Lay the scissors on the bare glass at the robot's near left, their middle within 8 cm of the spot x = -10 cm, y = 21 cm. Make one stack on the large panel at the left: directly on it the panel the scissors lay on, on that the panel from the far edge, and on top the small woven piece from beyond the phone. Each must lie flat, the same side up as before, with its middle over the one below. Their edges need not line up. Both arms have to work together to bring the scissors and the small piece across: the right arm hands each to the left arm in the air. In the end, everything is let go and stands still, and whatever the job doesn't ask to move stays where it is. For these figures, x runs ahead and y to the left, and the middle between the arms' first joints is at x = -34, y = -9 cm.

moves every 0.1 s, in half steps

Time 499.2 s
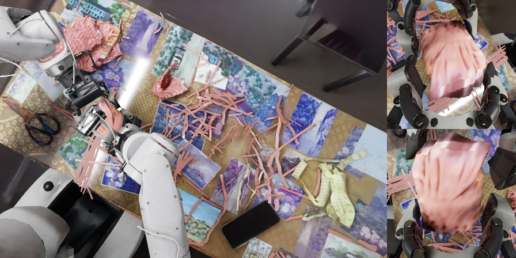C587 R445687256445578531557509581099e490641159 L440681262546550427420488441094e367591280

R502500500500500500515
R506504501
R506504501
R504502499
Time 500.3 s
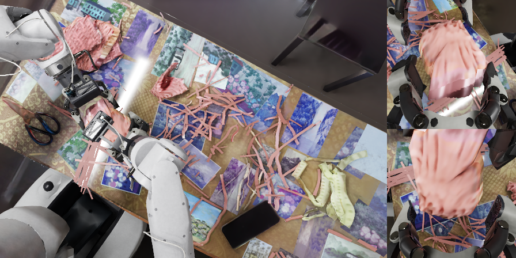C587 R449687253445578530557508582113e492640156 L439681262546550426419488442094e367591280

R552502462 L460496560500488500500
R552502462 L459498566502478498500e460486515
R539500471 L466500551502480498500e467486510
R543502468e520476464 L471502542501476496500
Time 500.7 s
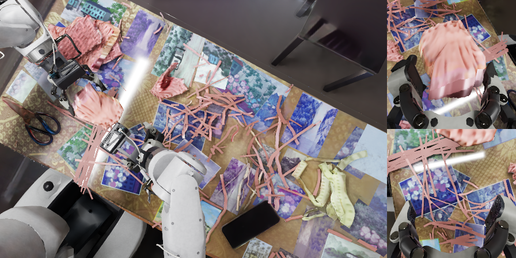C587 R460687246445577531557509582113e495637148 L431680274555549433427490432094e359589283

R550502461e521472458 L474504545501470492500
R549504465 L474504537501476496500
R538502475 L475504539501474496500
R529500479 L474502549501466492500
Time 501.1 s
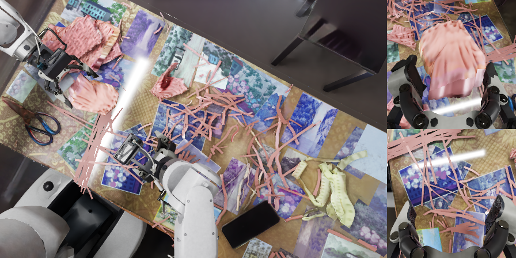C587 R468687240445578530557508582113e498633143 L427681282570546446441494419094e350588285

R522500486 L462508558501460492500
R507502493 L463508555501460492500
R498500498e508484497 L463508555501462494500
Re509482496 L463508555503462493500
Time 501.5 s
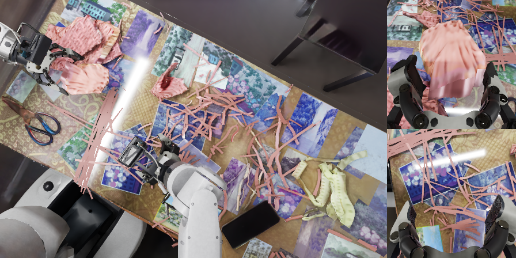C587 R469688239444577531557509582113e499632141 L420683293585542468466498406094e338588286

R504500497 L463506555503460491500e429514499
L463506553501460492500e428520497
L465506555500460490500
L465508553500462490500
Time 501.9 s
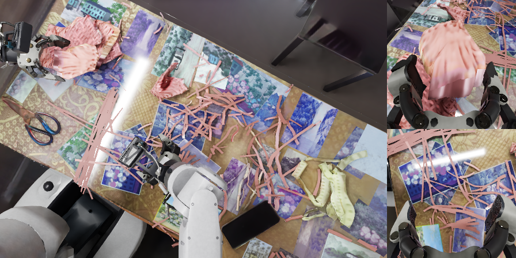C587 R469688238445577530557509582113e499630141 L414684304593537494493501400094e326591285

Re508482499 L465510553500462490500
Re510480500 L465510553501460492500
R504500501 L468520550499466494500
L472530546499474494500e483540495
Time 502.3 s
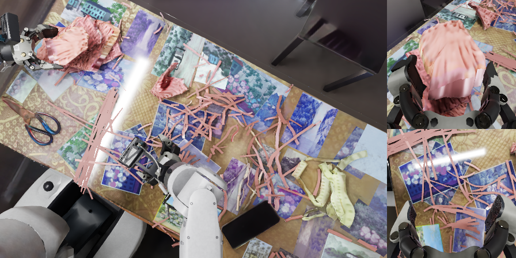C587 R469687238445578530557509582113e500629141 L408686314593532515516501401094e321595284

L481524530501486496500e489530496
L488528523500494498500
L494532521
Re508482499 L493534519500498500500
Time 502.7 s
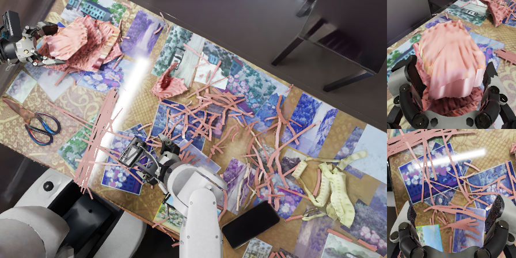C587 R469687239444577531557509582113e500628141 L406693319593530521522500403094e322601284

Re508480499 L495526515
R506500497 L496522513
L498518511
L497516509
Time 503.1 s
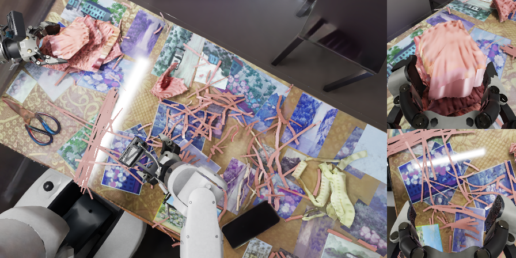C587 R470687239445578531557509582113e501626142 L405697321593530522523500403094e325606284

L497514509
L498512511
Re508482501 L497512509
Re508480501 L497510509
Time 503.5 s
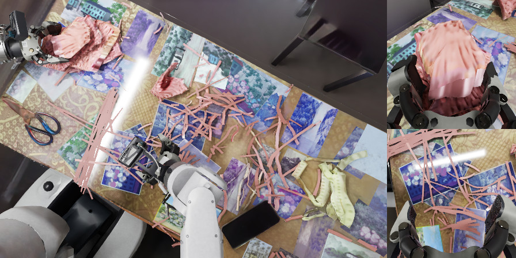C587 R469687239444577531557509582113e502625142 L405699322593530522523500403094e326608284

L497506505
L498502502
L498502502
hold
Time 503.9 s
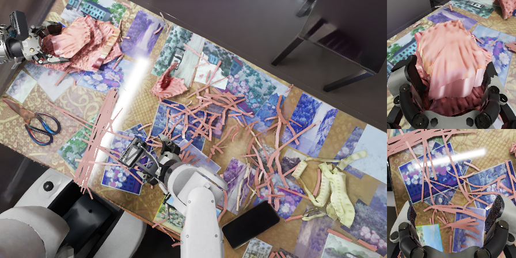C587 R469687239445577530557509582113e502624142 L405700323593530522523500403093e327608284

hold
hold
hold
hold
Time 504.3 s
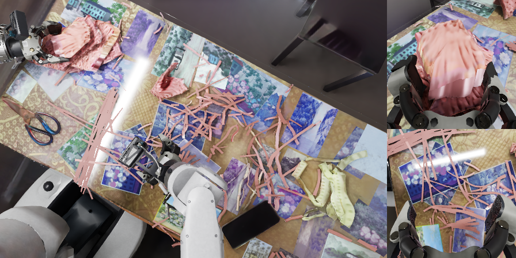C587 R469687239445577530557509582113e502624142 L405700323593530522523500403093e327609284

hold
L500502500502498500514
L500502500502498500510
L502498498500500500517
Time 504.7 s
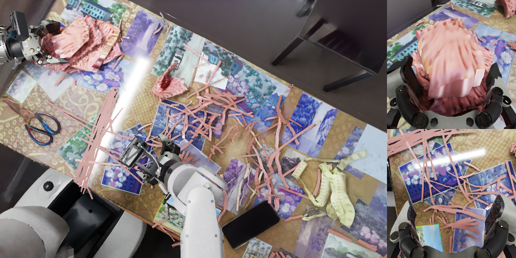C587 R469687239445577530557509582113e502624142 L405700323593530523524501403105e326608284

L502492500500500500510
L496474501500500500507
L488458500
L477440498
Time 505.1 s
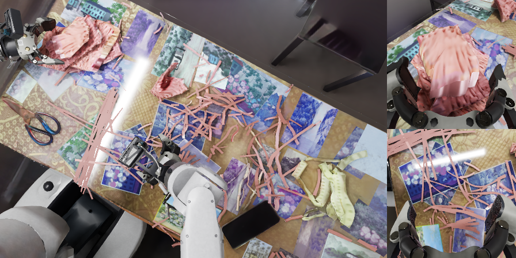C587 R469687239445577531557509582113e502624142 L403695322593531522523500403113e322603283

L469428495
L454420494
L444416494e395448460
L452432494e405466458
